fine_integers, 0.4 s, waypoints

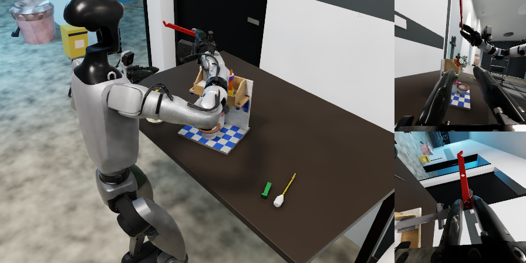R 334 34 358, 36 93 12, 0 -13 99, 14. L 237 182 203, 49 -79 35, -87 -46 17, 34. Camera -293 -829 783, 47 65 -60, 81 -58 0
33399,3446,35825,4006,18941,21574,1395,23726,18177,20316,12762,-5630,16669,3384

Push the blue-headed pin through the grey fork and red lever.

39229,-1044,36488,3467,20488,18659,0,23833,26051,11137,18426,-6033,15121,3428
